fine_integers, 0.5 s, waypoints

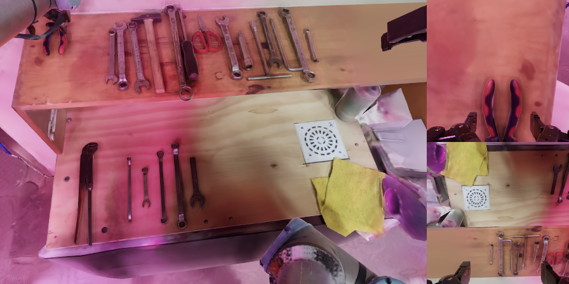R 375 -372 583, 48 1 -87, 2 100 3, 88. L 725 294 327, 17 0 -98, -2 100 0, 70. Camera 71 1 902, 45 -13 -88, -14 -99 7
37510,-37208,58298,371,26360,295,8753,72487,29351,32694,-304,29655,15,7025

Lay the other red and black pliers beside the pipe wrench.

37510,-37208,58300,372,26360,295,8760,72452,29252,29429,-307,29660,13,7049
